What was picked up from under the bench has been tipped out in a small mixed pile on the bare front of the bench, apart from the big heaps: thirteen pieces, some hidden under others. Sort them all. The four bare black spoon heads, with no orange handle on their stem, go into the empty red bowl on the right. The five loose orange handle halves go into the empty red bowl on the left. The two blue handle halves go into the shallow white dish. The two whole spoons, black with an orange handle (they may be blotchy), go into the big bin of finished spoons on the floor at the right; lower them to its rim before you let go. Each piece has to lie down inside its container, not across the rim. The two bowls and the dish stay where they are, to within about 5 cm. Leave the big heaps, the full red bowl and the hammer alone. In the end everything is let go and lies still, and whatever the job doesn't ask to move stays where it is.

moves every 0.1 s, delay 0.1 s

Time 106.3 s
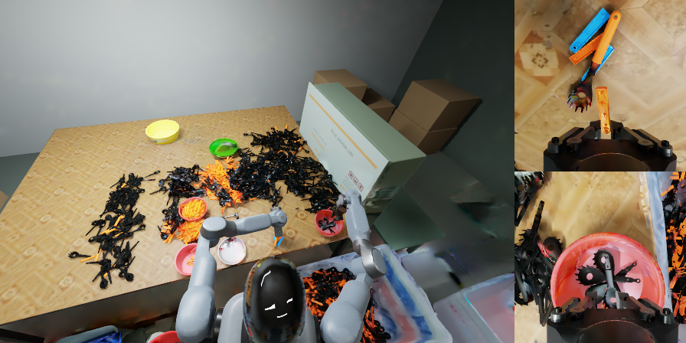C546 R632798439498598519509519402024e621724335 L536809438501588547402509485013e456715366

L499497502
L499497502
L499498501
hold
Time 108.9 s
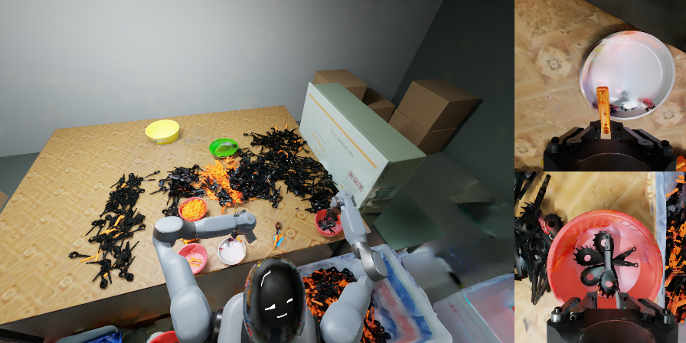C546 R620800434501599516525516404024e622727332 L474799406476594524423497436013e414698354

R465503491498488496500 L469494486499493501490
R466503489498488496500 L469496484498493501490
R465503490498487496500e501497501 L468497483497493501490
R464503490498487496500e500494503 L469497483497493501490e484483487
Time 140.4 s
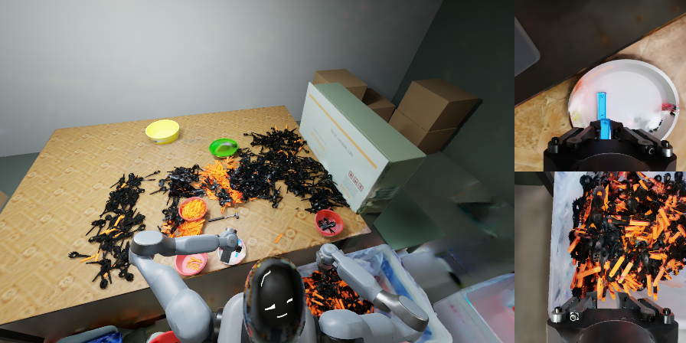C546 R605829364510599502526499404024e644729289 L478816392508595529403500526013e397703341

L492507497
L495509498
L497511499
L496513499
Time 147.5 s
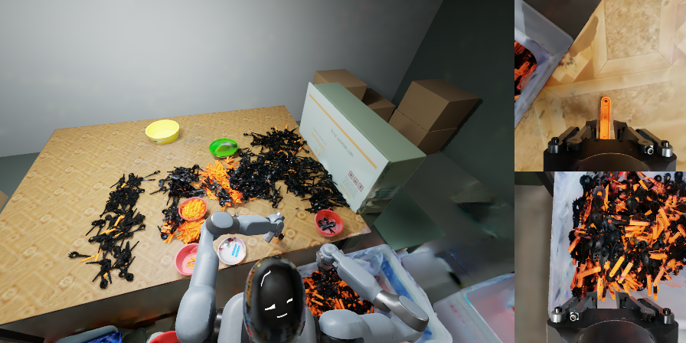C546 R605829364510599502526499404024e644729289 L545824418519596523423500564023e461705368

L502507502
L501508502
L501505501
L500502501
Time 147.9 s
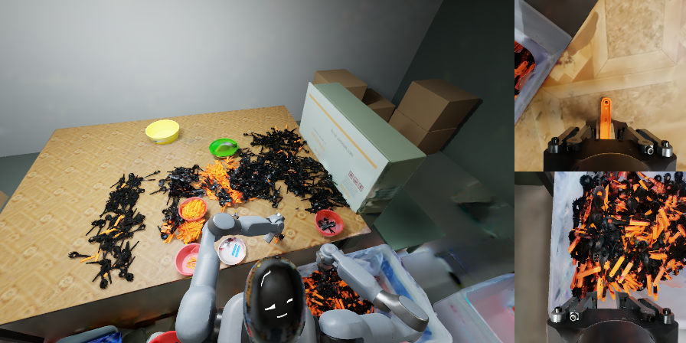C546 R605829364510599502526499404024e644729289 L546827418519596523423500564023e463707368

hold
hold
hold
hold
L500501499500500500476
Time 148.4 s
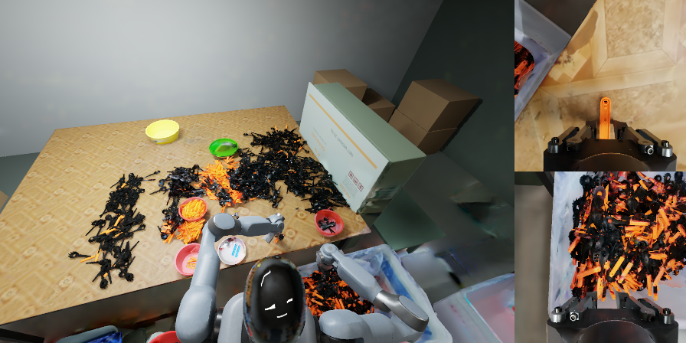C546 R605829364510599502526499404024e644729289 L546827419519596523423500564023e463707368

L500501499500500500476
L500501500500500500487
L500500500500500500488
L500500500500500500488
L500500500500500500488
L499491499
L499483499
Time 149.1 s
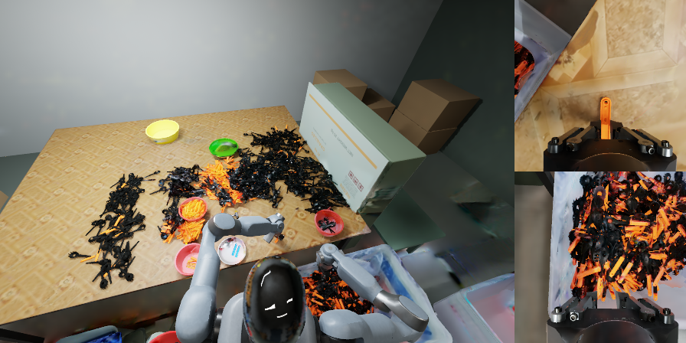C546 R605829364510599502526499404024e644729289 L546827418519596523423500564012e462706368

L497468498
L496459495
L495460493
L495466490
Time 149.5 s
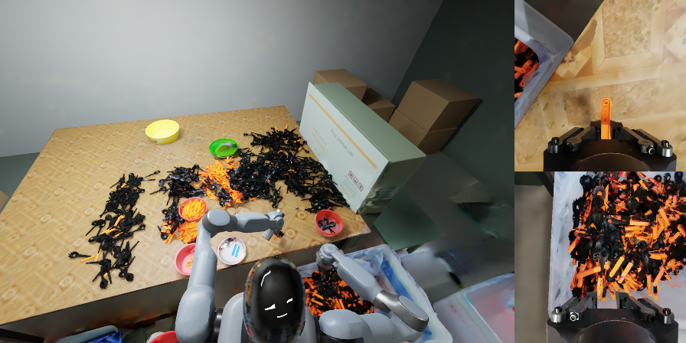C546 R605829364510599502526499404024e644729289 L544813417519596523423500564012e457699368

L497481493
L501493497
L501499498
hold
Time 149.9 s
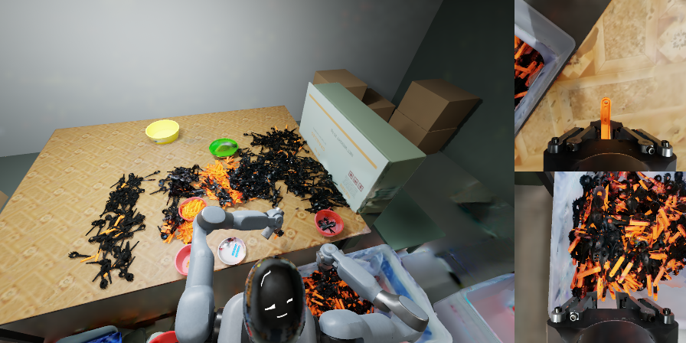C546 R605829364510599502526499404024e644729289 L543808415519595523423500564012e453694368

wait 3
L487497497500503500490
L474495493500505500490
L465494491499505500490
L466495487498506500490
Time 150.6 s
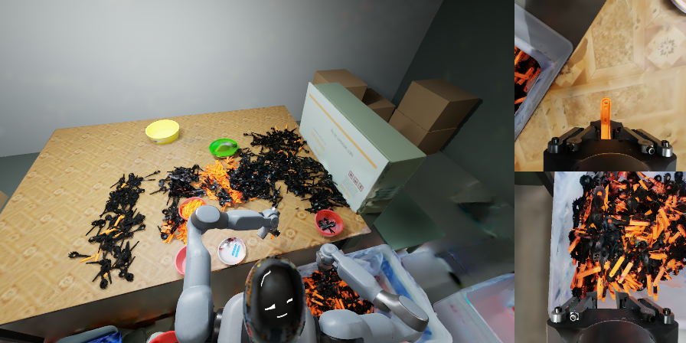C546 R605829364510599502526499404024e644729289 L534807413520596522427500568012e446691367

L469495488499506501490e480474494
L469495489499506501490e484469493
L467493490499507501490
L466495491499506500490
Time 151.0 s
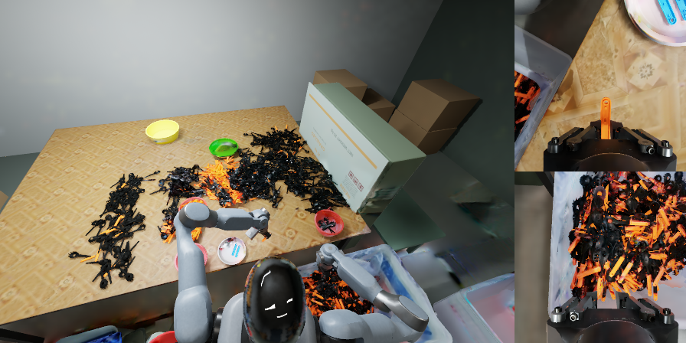C546 R605829364510599502526499404024e644729289 L519804408522596518434501575012e436681363

L468496489499506500490e482477490
L467495488498506501490e487472489
L467494491499506501490
L467495491499505500490
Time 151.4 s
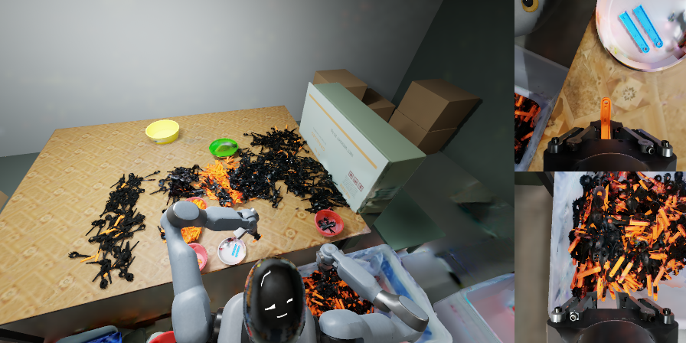C546 R605829364510599502526499404024e644729289 L508802405522596515440502580012e429674359

L466496488499506500490e486477487
L468495489499505501490e492473488
L467494491499506502490
L466494490499506500490
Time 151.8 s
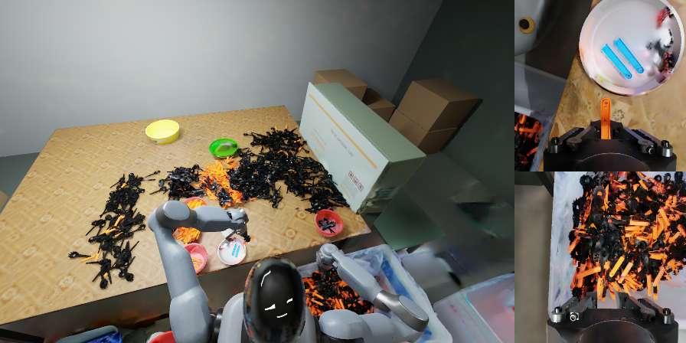C546 R605829364510599502526499404024e644729289 L495801400523597511447502585012e422667354

L467495491499505500490
L468495489498505500490e493480487
L468494490499506500490e495478486
L466495492500505501490
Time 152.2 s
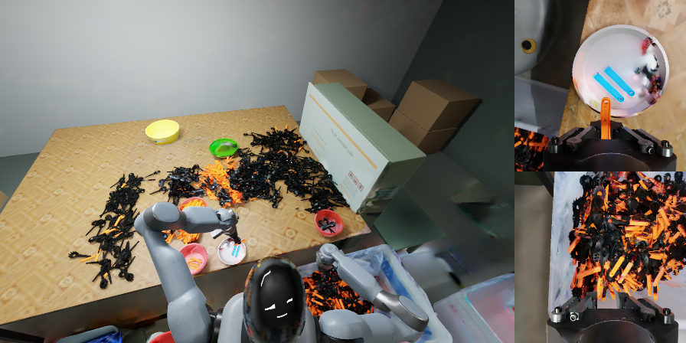C546 R605829364510599502526499404024e644729289 L481798396524597508455504589012e416661348

L468495490499505501490
L467495489498506501490
L468495491499505500490
L467497491499505500490
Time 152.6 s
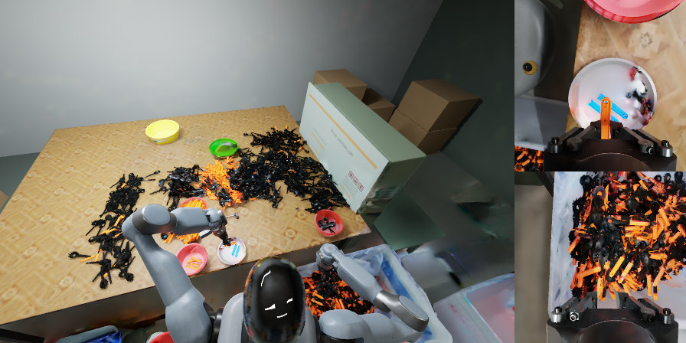C546 R605829364510599502526499404024e644729289 L467797392523597505462505592012e411657341

L466497489499506500490e488492485
L468497491499505500490
L467498491499505501490
L466498491499505501490
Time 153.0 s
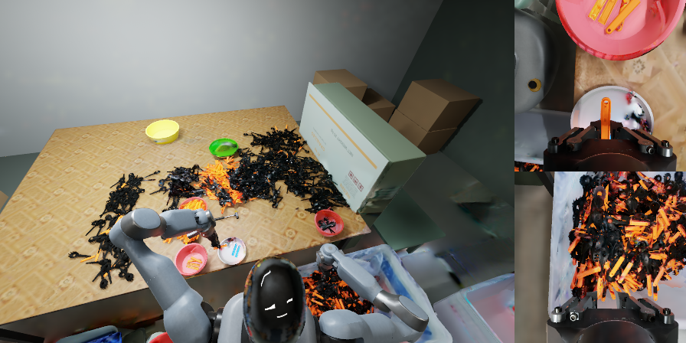C546 R605829364510599502526499404024e644729289 L454796387523597501471506595012e406655335

L467498492499504500490
L466498493499505500490
L464499492499506501490
L466499493499505501490
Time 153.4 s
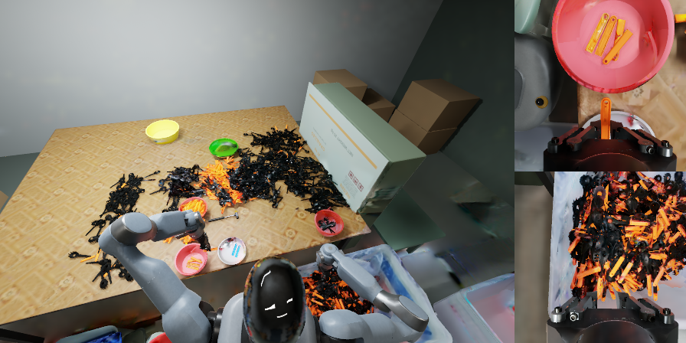C546 R605829364510599502526499404024e644729289 L441795382523597497479508598012e401654329

L467499492499504500490
L465499492499505500490e484506484
L466500492499505501490e483508484
L471510495500504501490
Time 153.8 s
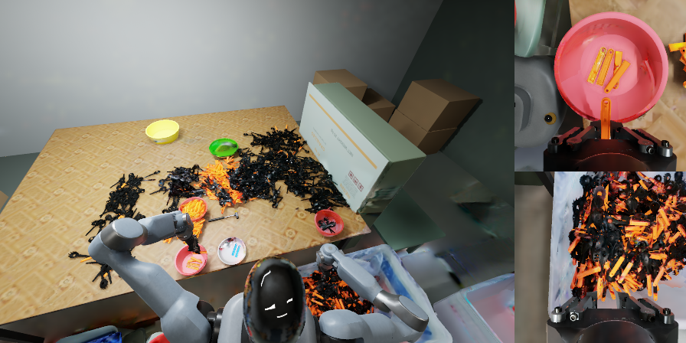C546 R605829364510599502526499404024e644729289 L427795378522597494487509599012e397656325

L473520495500504500490
L475523493499503500490
L484527496e491522504
L494528500e493524507
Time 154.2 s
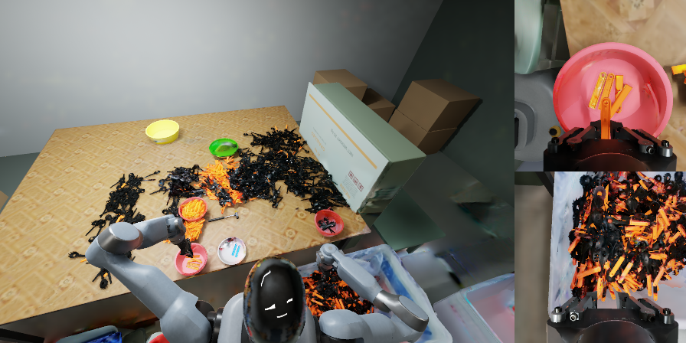C546 R605829364510599502526499404024e644729289 L419804376521597493492509599012e394661325

L498526499
L497521501
L497512501
L498509501
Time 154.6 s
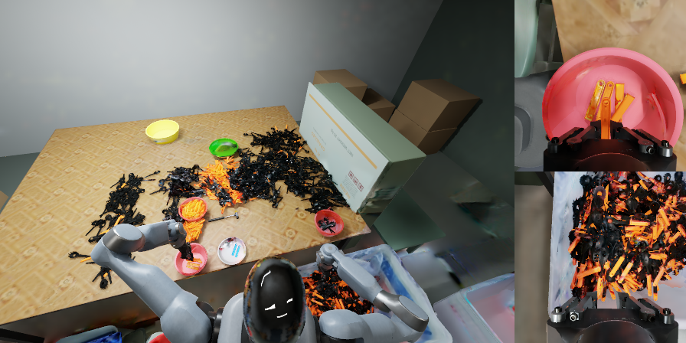C546 R605829364510599502526499404024e644729289 L419813375522597492491510599012e392667328

L499510502
L498511500
L498509501
L499507502
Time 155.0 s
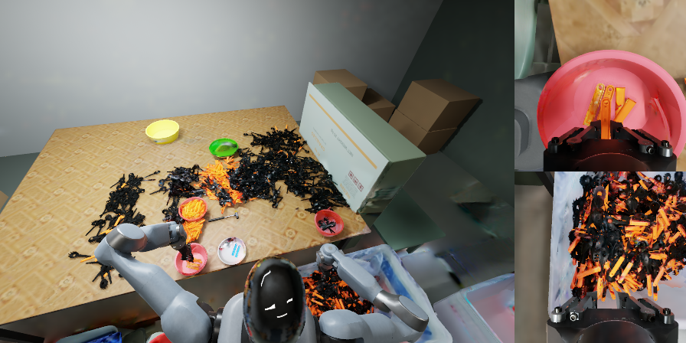C546 R605829364510599502526499404024e644729289 L418817375522597492491510599012e393670329

L499507501
L499507501
L499507501
L499504502
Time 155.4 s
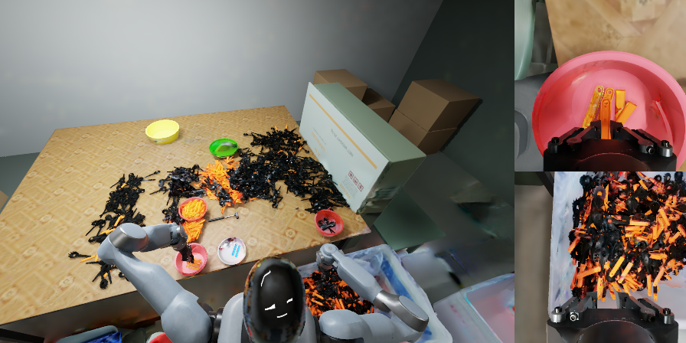C546 R605829364510599502526499404024e644729289 L418820376522597492492510599012e393671331

hold
hold
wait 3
L500500500500500500514
L500500500500500500512
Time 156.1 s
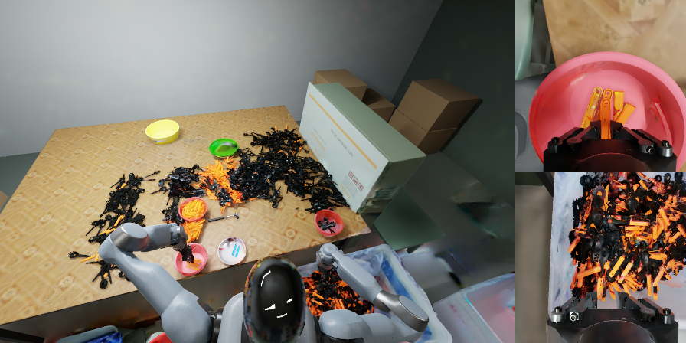C546 R605829364510599502526499404024e644729289 L418820376522597492491510599014e393672331

L500500500500500500509
hold
hold
hold
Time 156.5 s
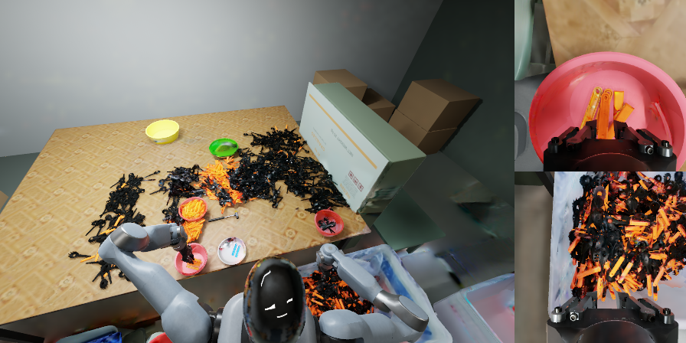C546 R605829364510599502526499404024e644729289 L418820376522597492491510599023e393670330

hold
L500478500
L500457500
L502447502
L502448498
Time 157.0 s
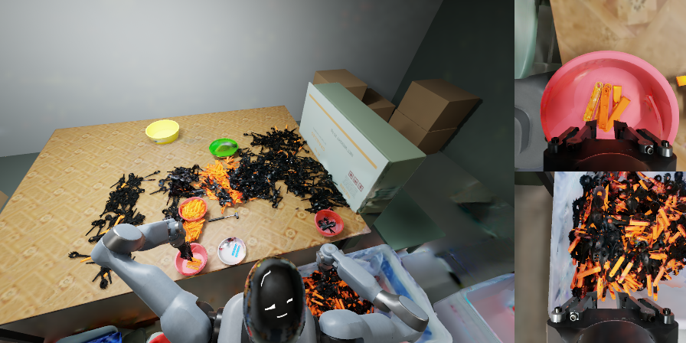C546 R605829364510599502526499404024e644729289 L418806376521597493491510599023e392665325

L501470498
L501491499e495500491
L499501495e495505496
L501500498
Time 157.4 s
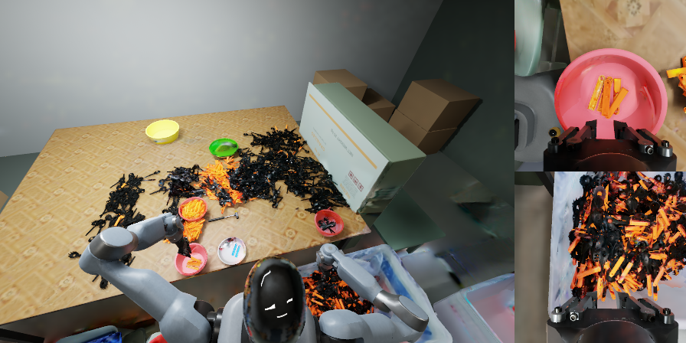C546 R605829364510599502526499404024e644729289 L418798376521597493491509599023e391660319

hold
hold
hold
hold
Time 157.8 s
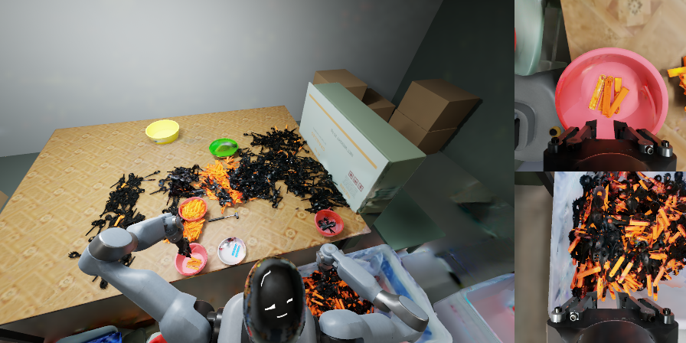C546 R605829364510599502526499404024e644729289 L418798376522597493491509599023e390661319

hold
hold
hold
hold
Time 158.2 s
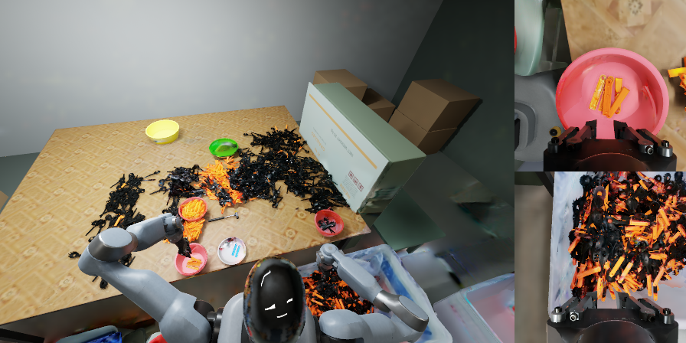C546 R605829364510599502526499404024e644729289 L418798376522597493491510599023e390661319

hold
hold
hold
hold
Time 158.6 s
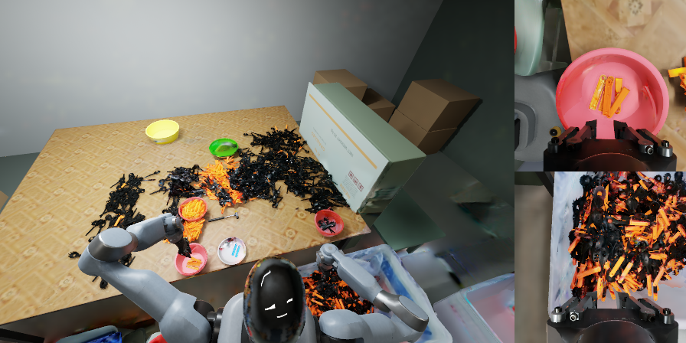C546 R605829364510599502526499404024e644729289 L418798376522597493491510599023e390661319

done
